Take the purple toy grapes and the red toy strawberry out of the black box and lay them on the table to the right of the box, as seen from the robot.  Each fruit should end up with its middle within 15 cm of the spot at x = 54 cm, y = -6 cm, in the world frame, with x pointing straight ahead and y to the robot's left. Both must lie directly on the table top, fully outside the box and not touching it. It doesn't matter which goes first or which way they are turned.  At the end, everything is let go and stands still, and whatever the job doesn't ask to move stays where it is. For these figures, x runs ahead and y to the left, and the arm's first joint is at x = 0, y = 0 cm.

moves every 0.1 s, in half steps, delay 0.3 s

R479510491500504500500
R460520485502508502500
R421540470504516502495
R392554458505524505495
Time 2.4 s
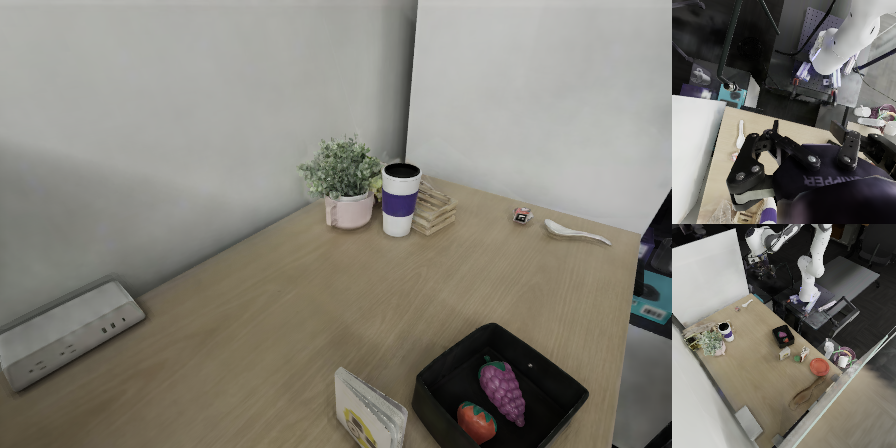C532 R640525347522595478456490411088e689443263

R367568449509534507490
R356574443511542507495
R352578441511550507489
R350578440513556508494
R352578441513560508488
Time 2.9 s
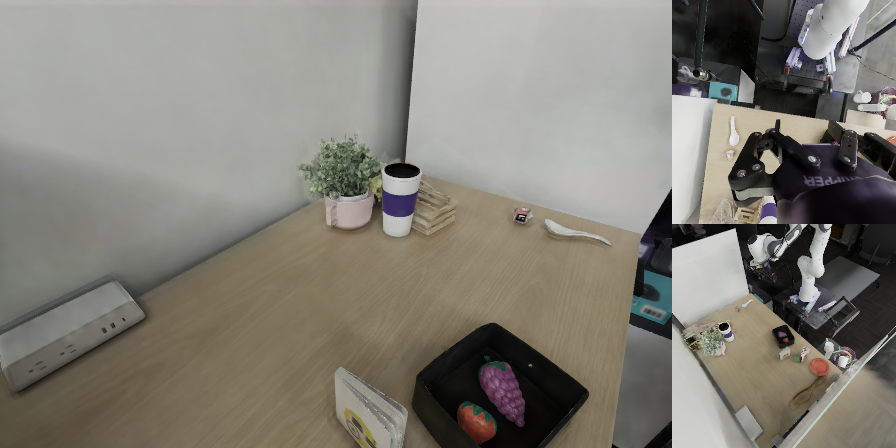C532 R621534340516596479444492418078e685442264

R352576441515562506492
R354578441515562506494
R354580441516564504500
R354586443516562504500
R356590445514562502500
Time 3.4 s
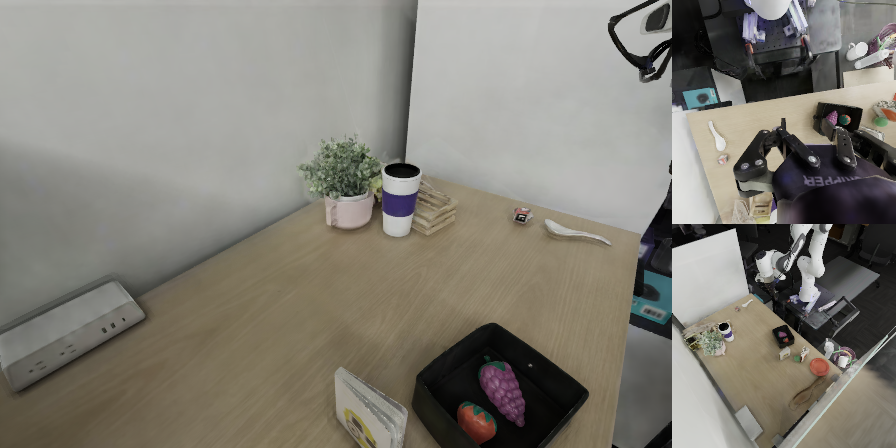C532 R593549329505599485419496441066e677442267

R360600446514558502500
R363606450512554500500
R378608462512546498500
R389610472510540497500
R413604485508530497500
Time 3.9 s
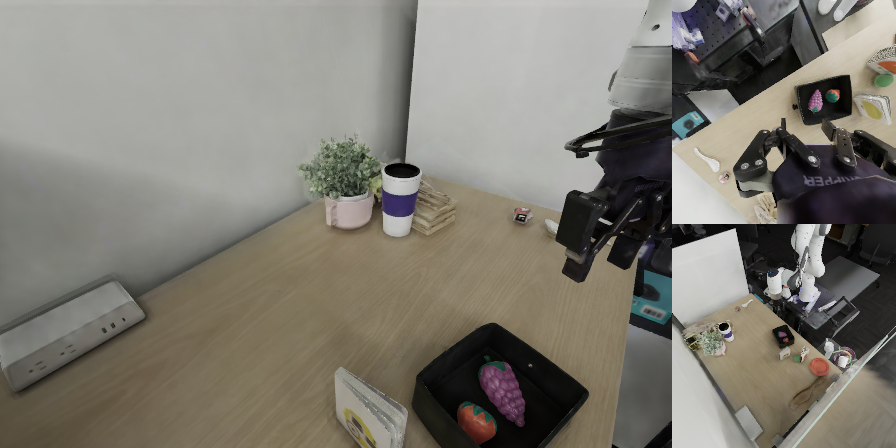C532 R568565317499600495403498474066e662444273

R434596494506522497500
R456574500504514499500
R471554504502508498500
R481528508
R487510508
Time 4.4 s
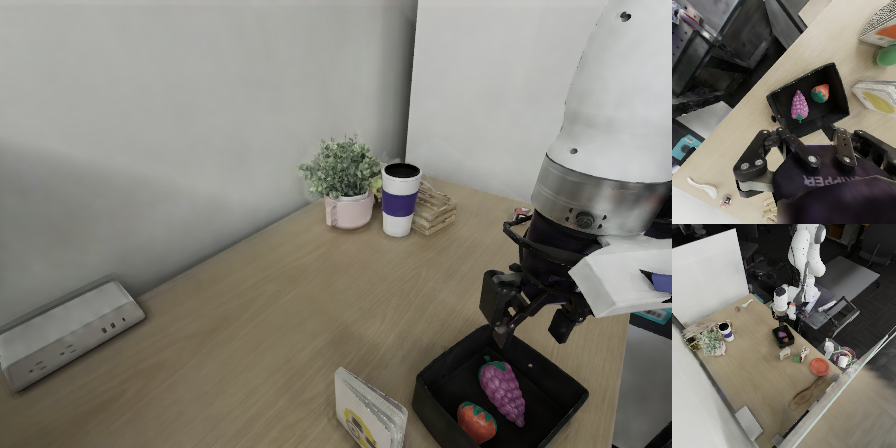C532 R554584312500600499400500492066e646449280

R489500509
R491496507
R493498507
R495498505
hold
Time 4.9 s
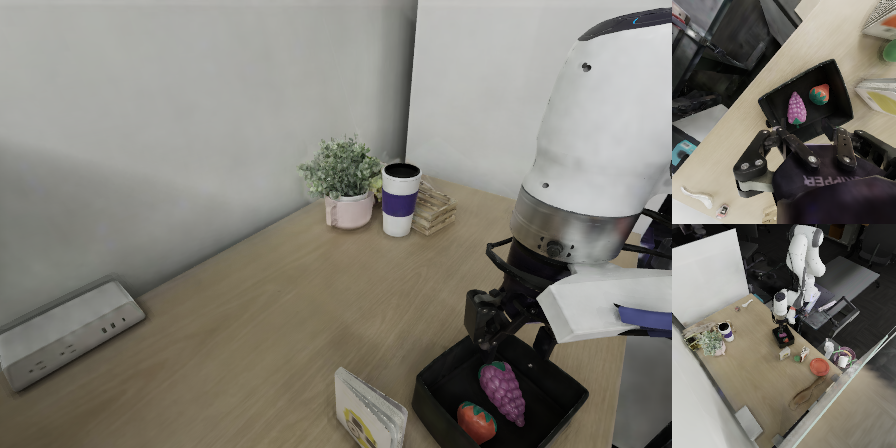C532 R552588312501600499400500493066e642451283

hold
hold
hold
hold
hold
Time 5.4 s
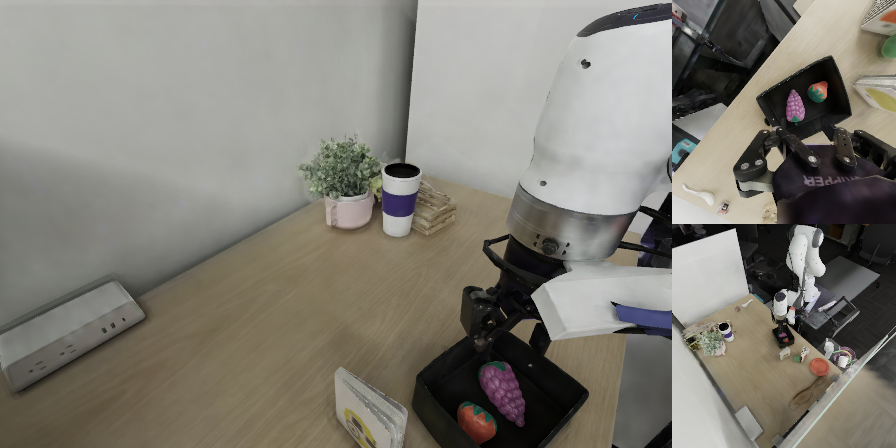C532 R552587313500600500400500494066e641452283

hold
R504524501500502500500
R508548501500504500500
R508566503
R506572503500506502500
R506566501
R506554501
R504536499
R502526498
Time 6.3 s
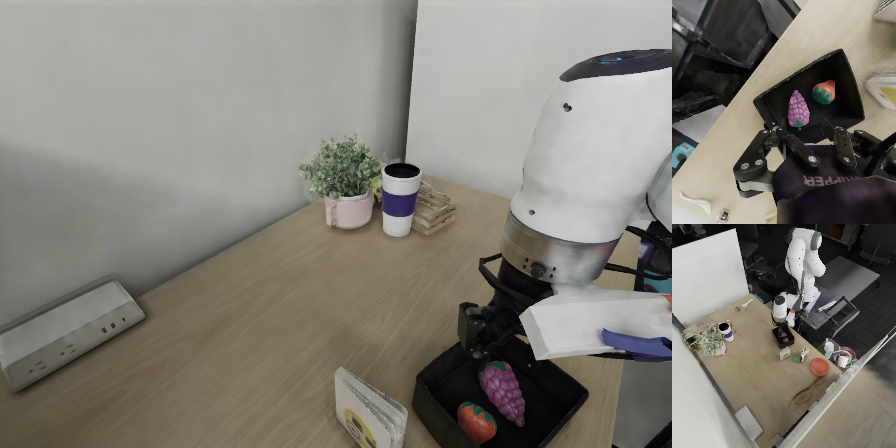C532 R553597313502600500400502496066e637455285

R502518498502502502500
R502518498
R500518500
R500520500
R500522500
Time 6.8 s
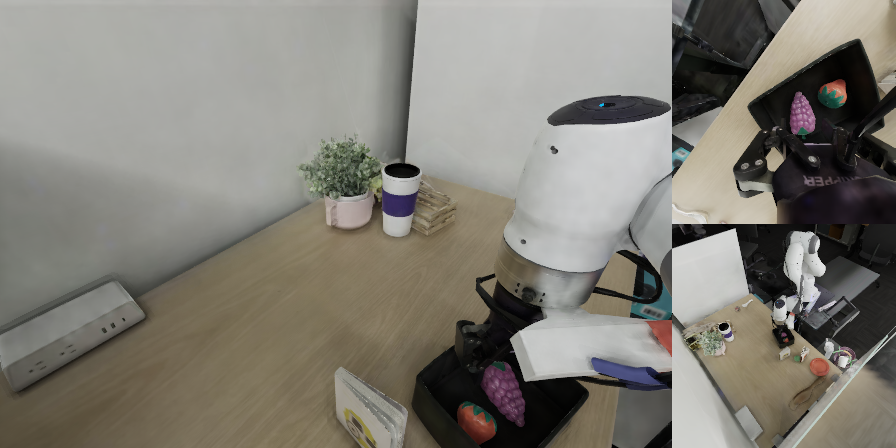C532 R553603313502600500400502497066e633457287

R500516500
R500510500
R498504500
hold
hold
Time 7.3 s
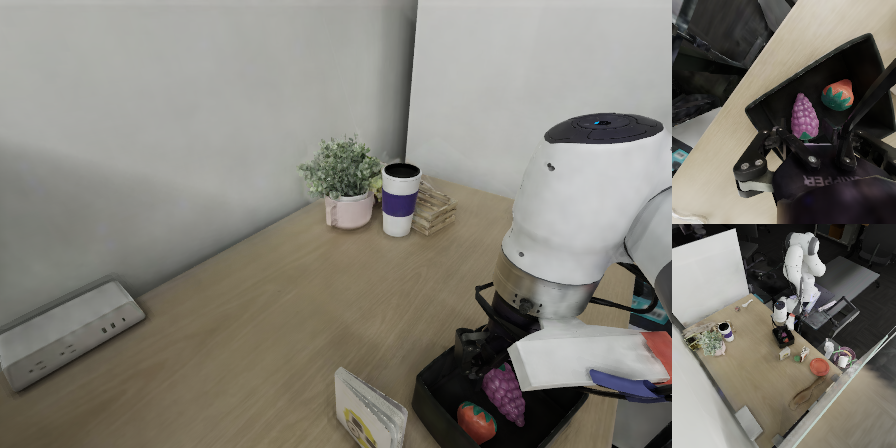C532 R554606313502600500400502498066e631459288

hold
hold
R504500499
R504500499
hold
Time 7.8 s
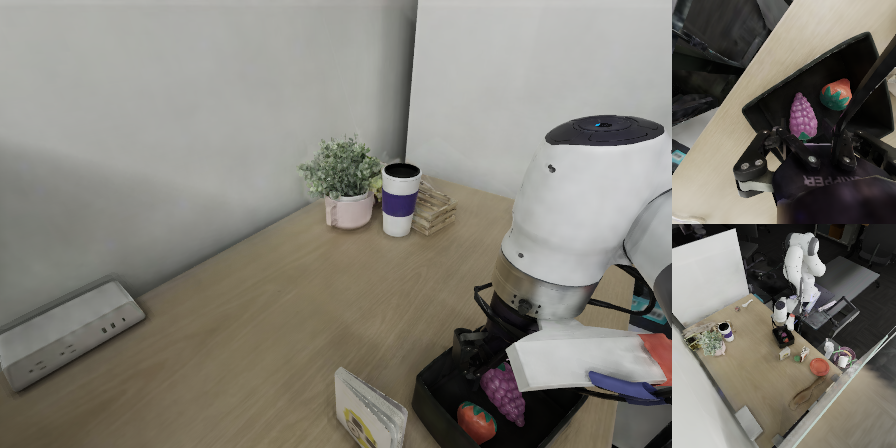C532 R553606314501600500400501498066e631459288

hold
hold
hold
R502498500500502500460
R502496500500502500460
R502496500500500500460
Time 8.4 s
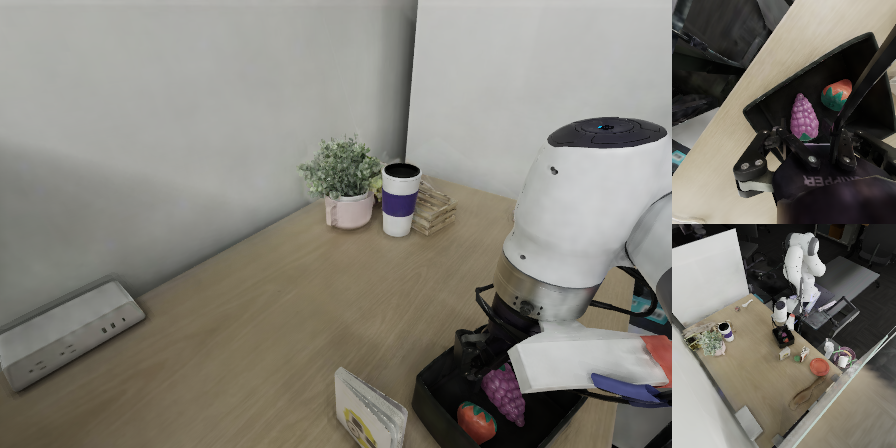C532 R553606313501600500400501498066e631459288

R500496500500500500460
R500496500500500500460
R500494500500500500460
R500474500500500500460
R500452500
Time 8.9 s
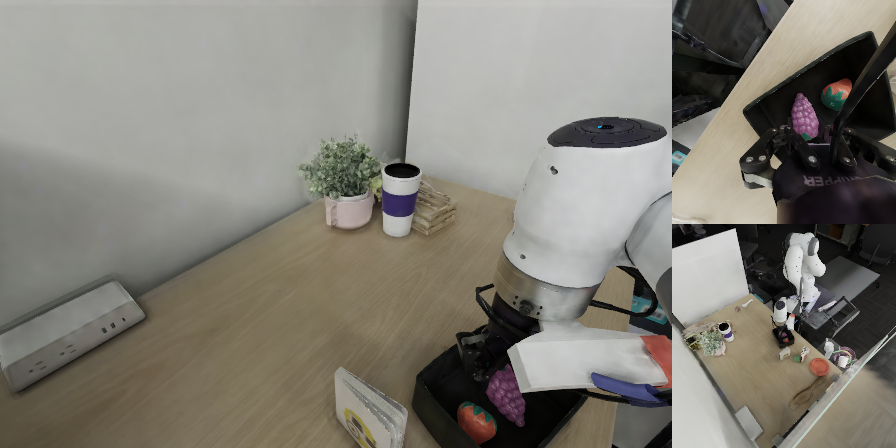C532 R553606313501600500400501498045e631459288

R503416504
R511388507
R527382544
R540388580
R553426618
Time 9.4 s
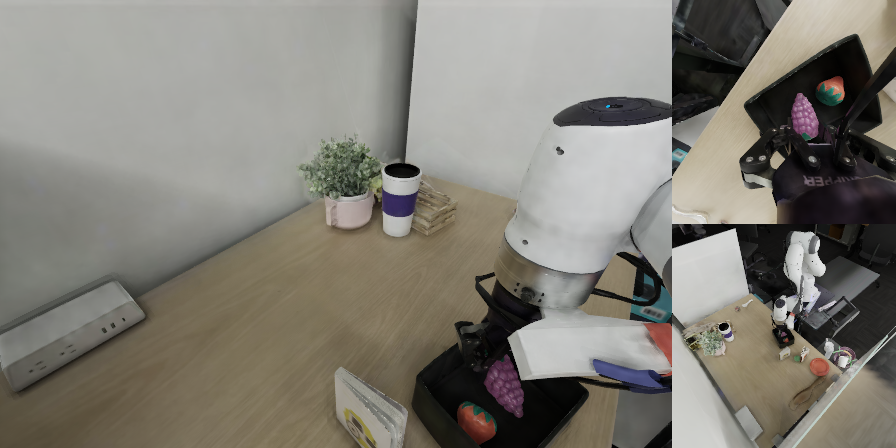C532 R552599315500600502400500499045e635456287

R559460641494498499490
R557488649492498499490
R551502650492496499490
R543512649492496499490
R535520650490496499490
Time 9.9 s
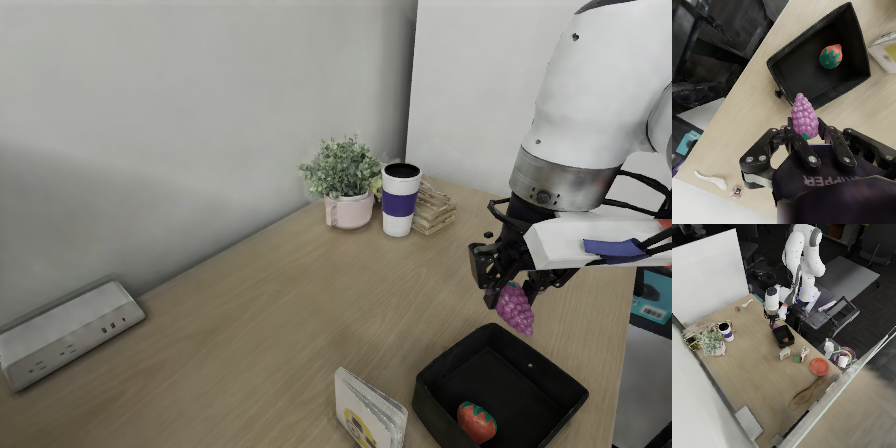C532 R561584336500600504400500500045e645451286

R528550641490496499490
R521580632490496499490
R510610598490496499490
R497630568492496499490
R483624538494496501490
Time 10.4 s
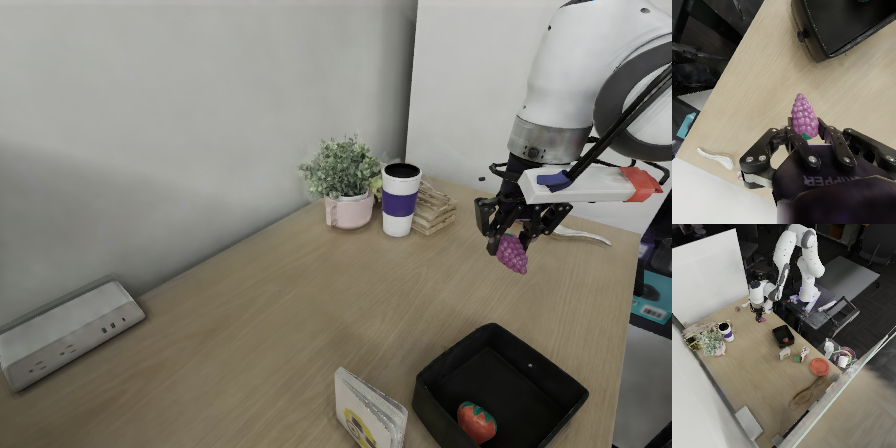C532 R572586364500600503400500500045e644454295

R477610521494496503490
R478578513496496503490
R478552511496496503490
R481528510496498503490
R483516510496498503490
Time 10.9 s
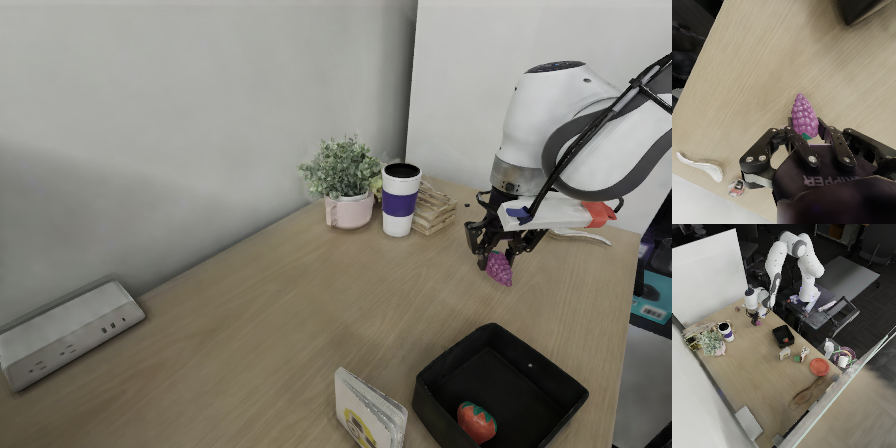C532 R574605371502600502400502499045e637463305

R483512508496498503490
R485512506496498503490
R487514504496498503490
R488514502496498503490
R490514503
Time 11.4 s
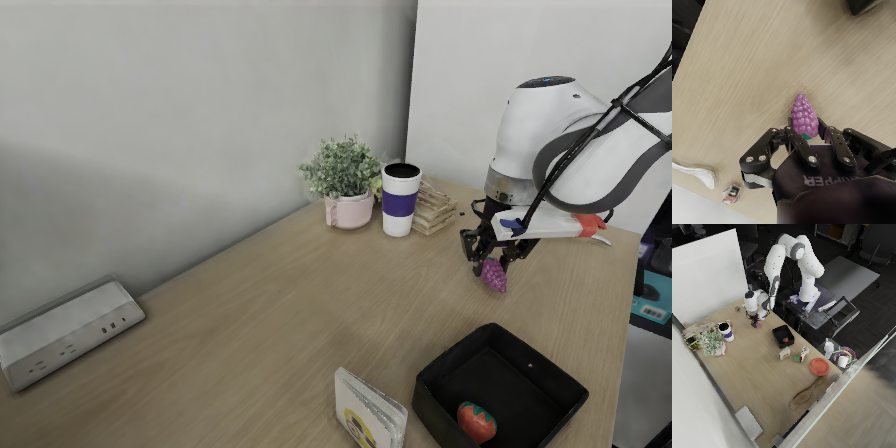C532 R573607372502600502400502499045e635466307

R492510503
R494506501
hold
hold
hold
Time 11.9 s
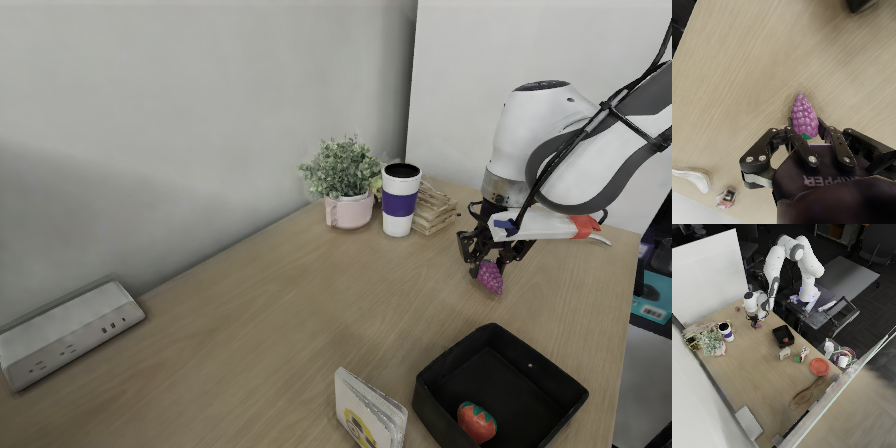C532 R572609372501600500400501498045e634467308

R504500499
R504500499
R504500499
R504500499
R504500499
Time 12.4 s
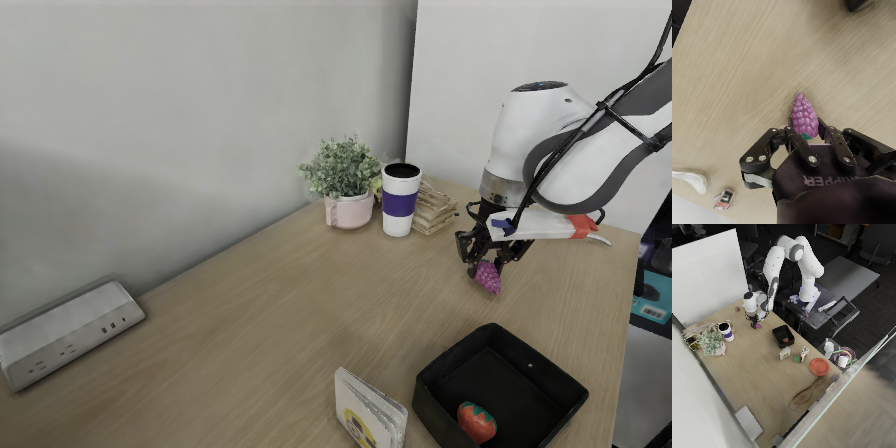C532 R571609372500600500400500498045e634467308

R504500499
R504500499
R504498499500500500521
R502498498500500500521
R502496498500500500521
R502496498500500500515
R501474496500500500505
R501454496
R499412492500502500500
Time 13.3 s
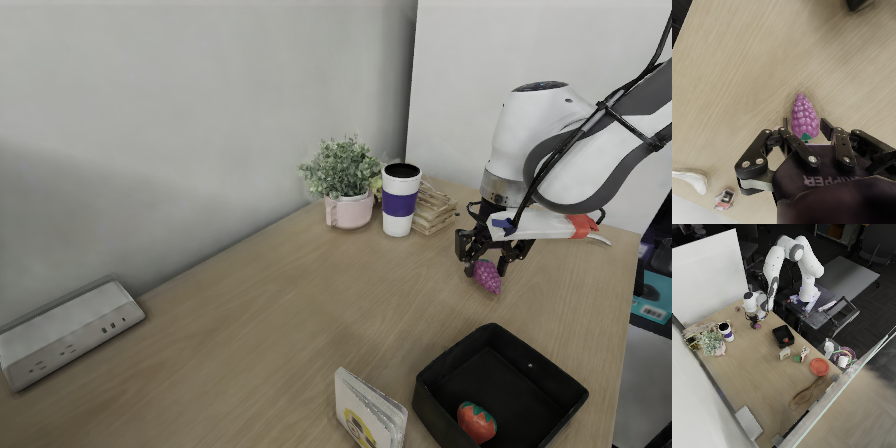C532 R572609373500600500400500499066e634467308

R498374488500506500500
R484360452500516500500
R471362416500526500500
R456398371500538500500
R448434342500544498500
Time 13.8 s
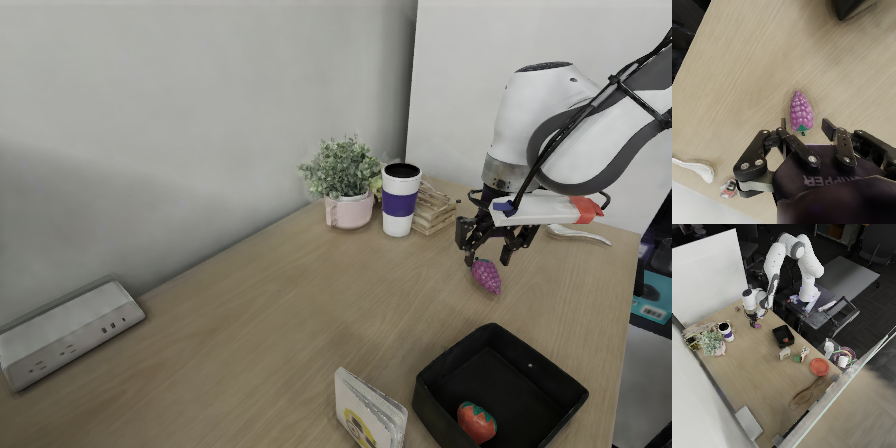C532 R571597373500600500400500500066e637463304

R447466330500550498500
R449484332500552498500
R452490339502554498500
R451488345502554498500
R449488348504554501500
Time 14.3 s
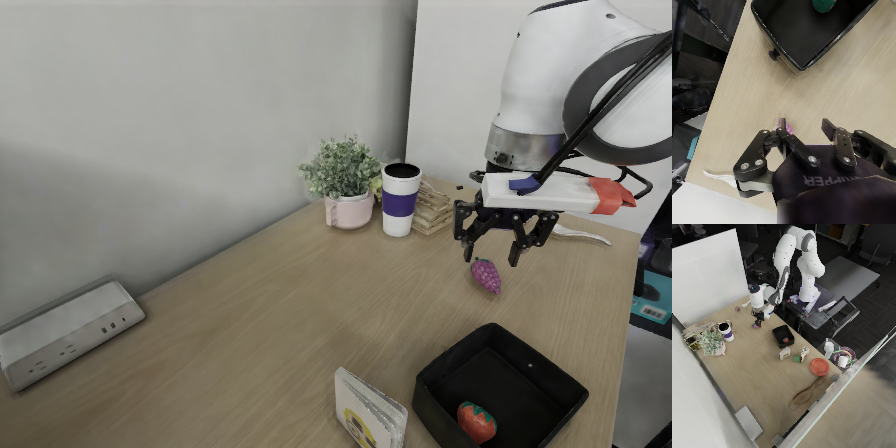C532 R559585347500600499403501524066e640455292

R446488352506552501500
R449500362506546501500
R452510375506542501500
R462524404506532501500
R467538429508526503500
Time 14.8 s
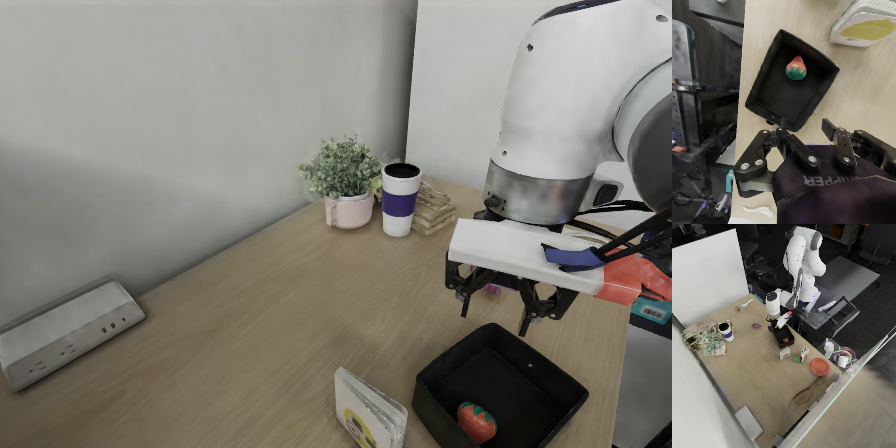C532 R548586317501600497415503552066e638453283

R475540460508518503500
R482540480506514503500
R487526494506510503500
R488512500506506503500
R488502502506506503500
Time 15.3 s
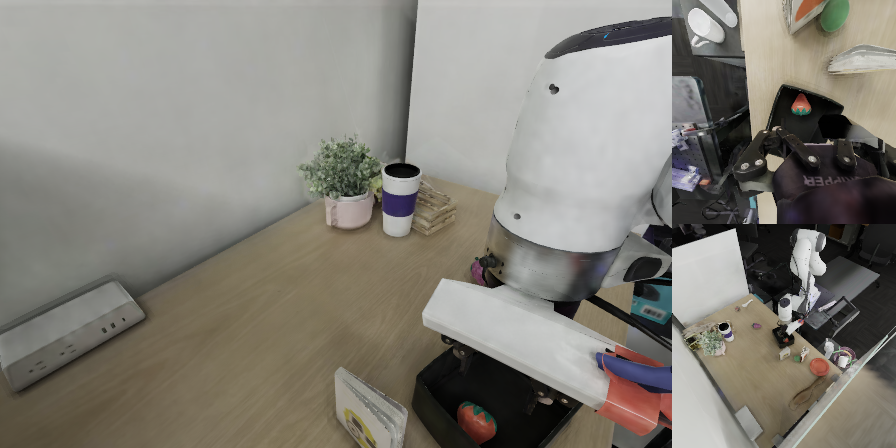C532 R543591301501600497423503563066e634454279

R488498502506504503500
R488496502506504503500
R488496502506504503500
R490498501506502503500
R492498501
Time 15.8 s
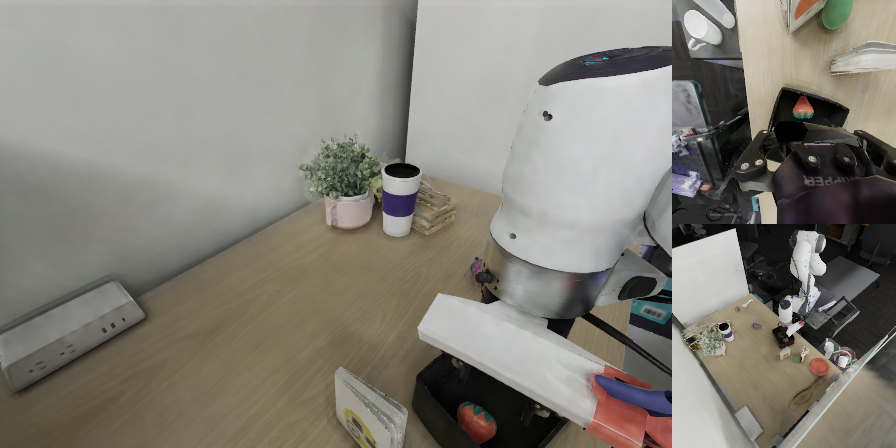C532 R543593301501600497424503565066e633455279

R496500501
hold
R501500504
hold
hold
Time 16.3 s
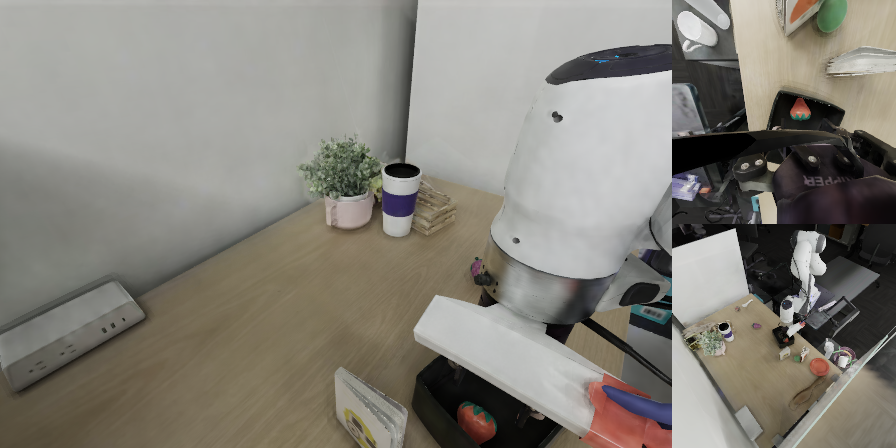C532 R542593301500600500425500566066e632455278

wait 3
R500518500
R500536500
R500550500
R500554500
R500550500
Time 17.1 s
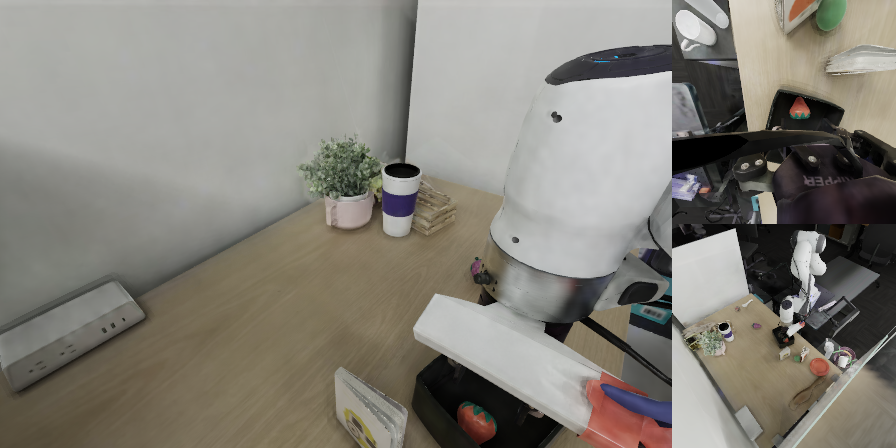C532 R542593302500600500425500566066e631456278

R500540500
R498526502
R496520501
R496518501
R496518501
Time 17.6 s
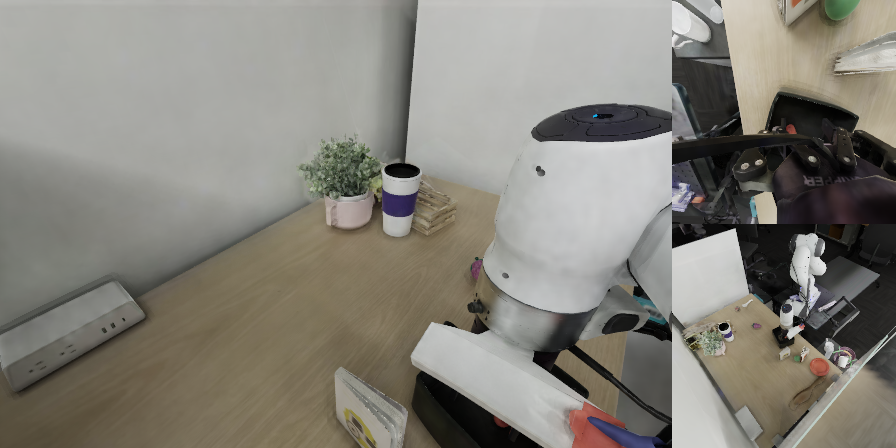C532 R542602301500600500425500566066e627459279

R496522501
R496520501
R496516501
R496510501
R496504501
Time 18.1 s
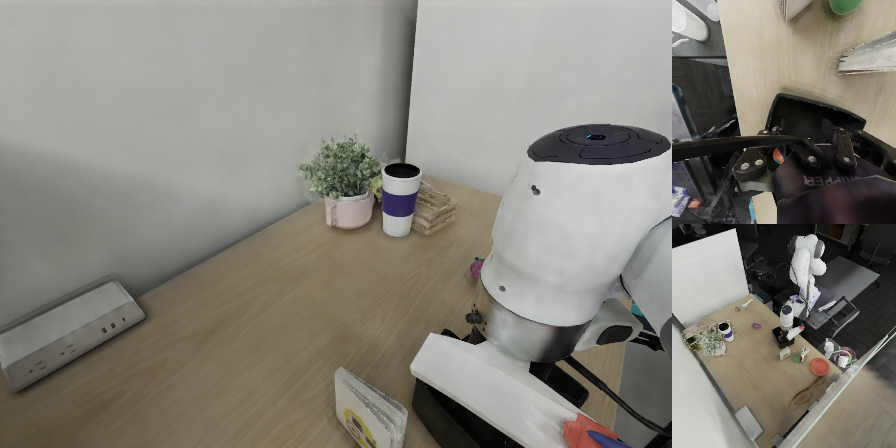C532 R542605301500600500425500566066e626461280

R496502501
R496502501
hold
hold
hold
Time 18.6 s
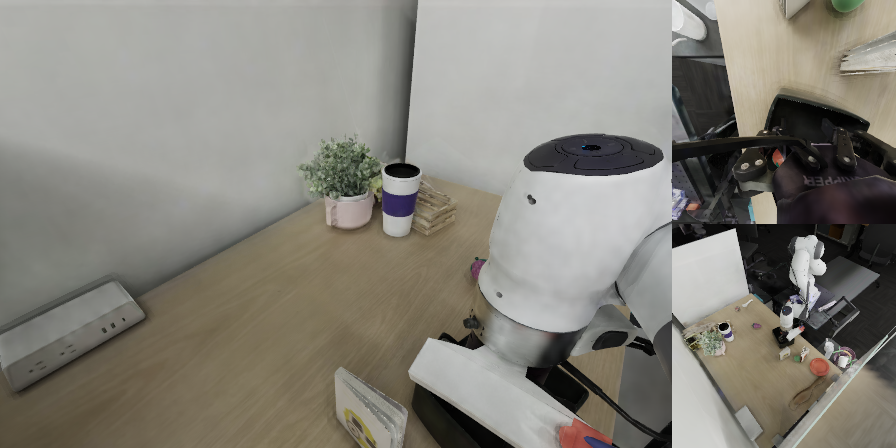C532 R542606301500600500424500566066e625461280

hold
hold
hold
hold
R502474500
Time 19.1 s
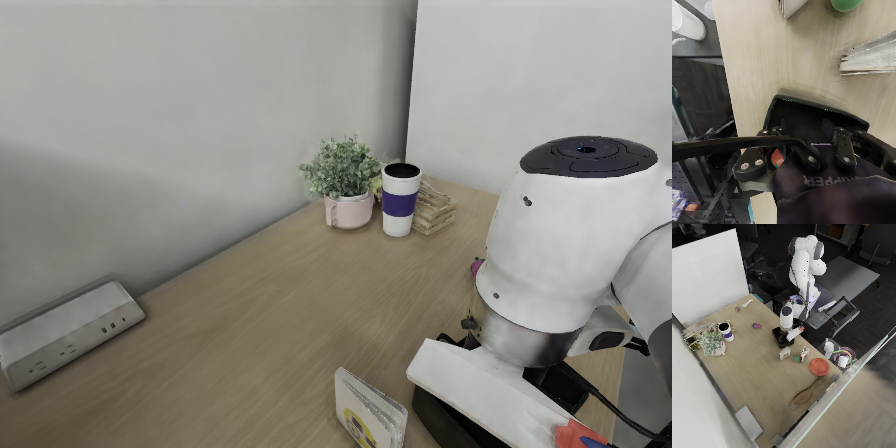C532 R541606302500600500425500566066e626461280

R502452500
R511410506497508496500
R527376508495514493500
R563384526487532488492
R596410541482546484492
R609452544480548485494
R611488543480544485500
R590506524483532490500
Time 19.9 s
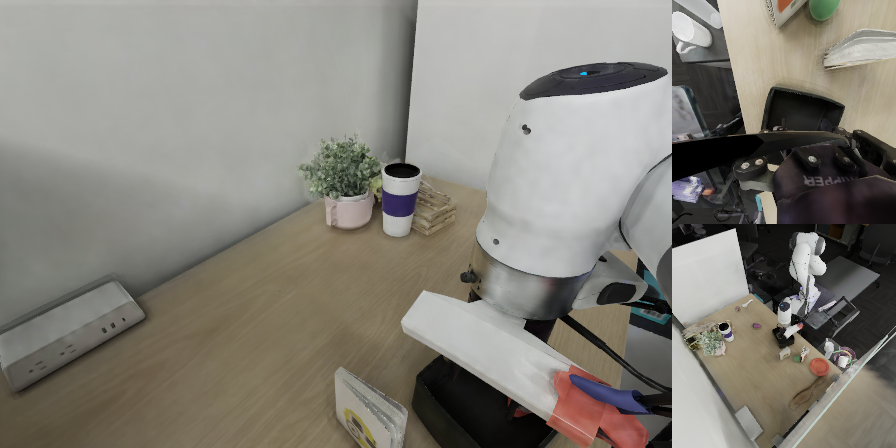C532 R544592306504600497432504573058e631457280

R568508507487522494500
R541500491490512497500
R526494483492508499500
R518488482494504499500
R516488484494504499500
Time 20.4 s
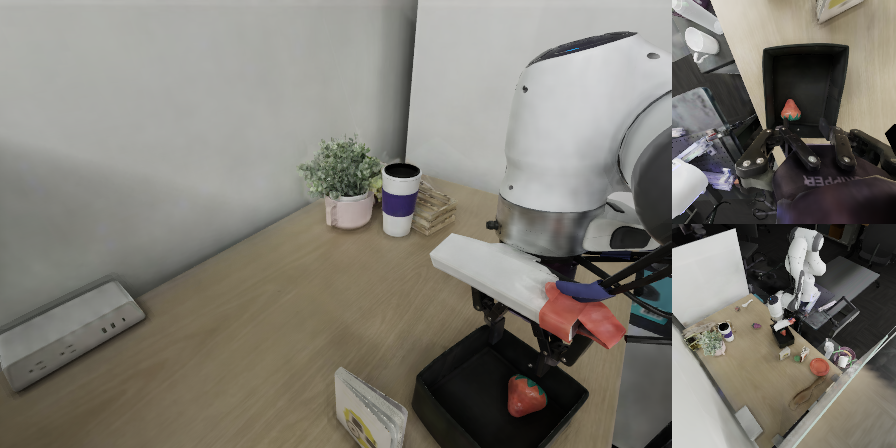C532 R558592315509599489448514584058e636454282

R516486484494504499500
R516486484494504499500
R514488486
R511490489
R507492493
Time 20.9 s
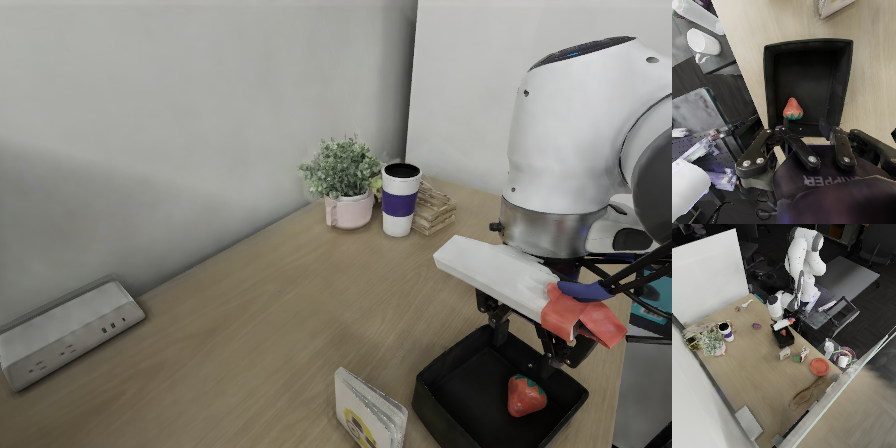C532 R558592314509599488449515585058e637453282

R504496499
hold
hold
R498504502
R496504499
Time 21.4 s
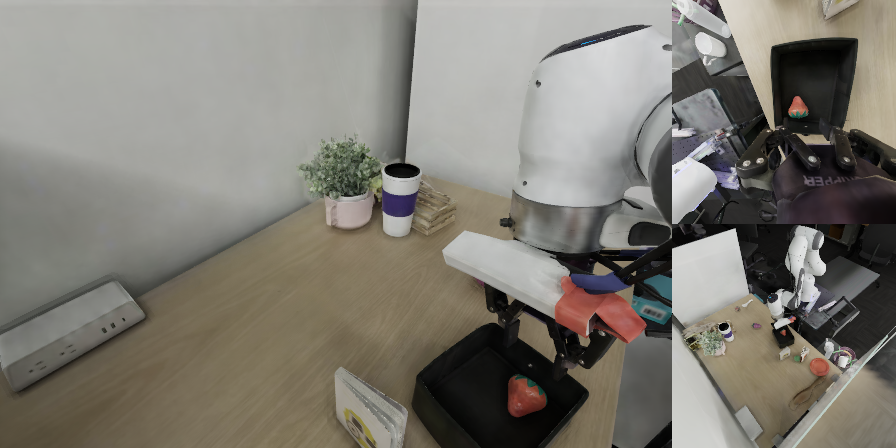C532 R560590313509599486450516585058e639452282

R496504499
R496504501
R498504502
R498504502
R498504502
R498524500
R500544498
R499558496
R497564496
R496558498
R494548497
R494534499
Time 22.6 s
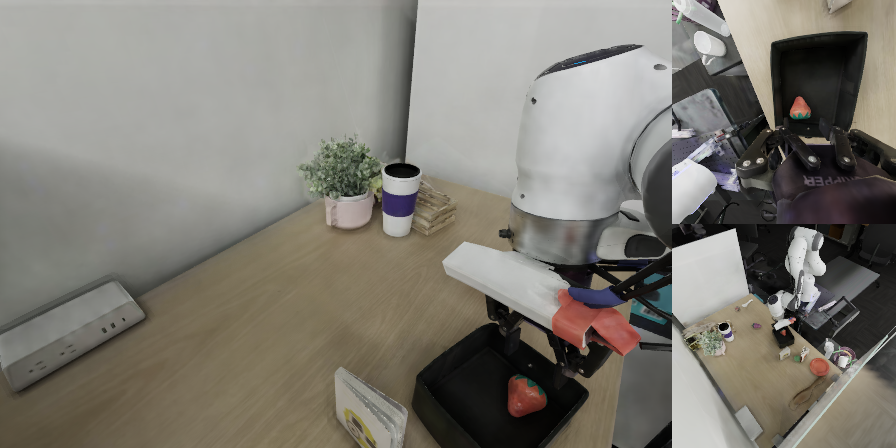C532 R561595312510598485450518585058e637454282

R494526499
R494522501501498504500
R494522501501498504500
R494524499
R494526499
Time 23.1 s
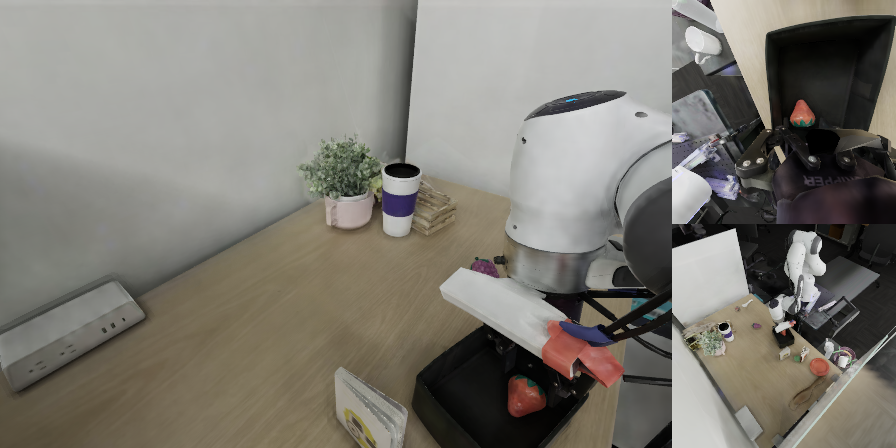C532 R561603311510598485451518585058e632457284

R494522499
R496516501
R494510501503498504500
R494506503503498504500
R494504501
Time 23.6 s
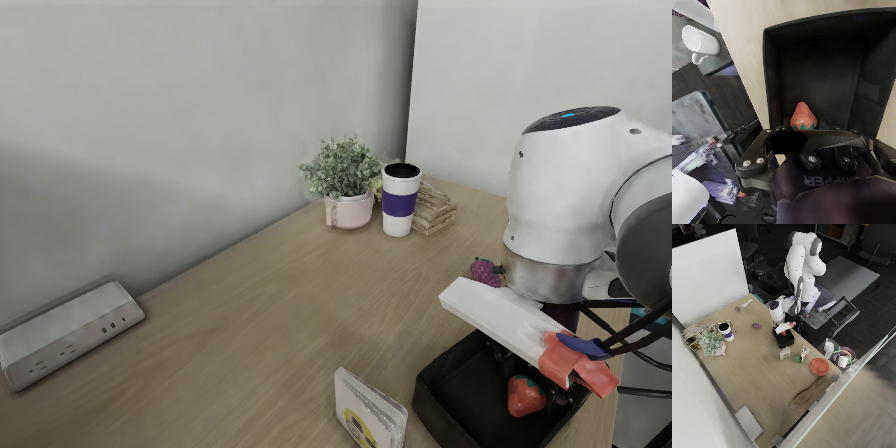C532 R561606310510598485451518585058e631458284

R496504501
R498504500
hold
hold
hold
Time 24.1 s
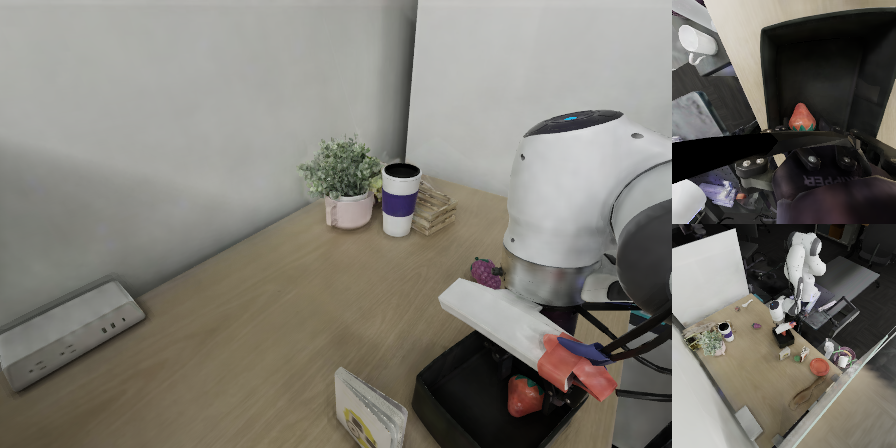C532 R561606311509599486450517585058e630458284

hold
hold
hold
hold
R499498504500500500460
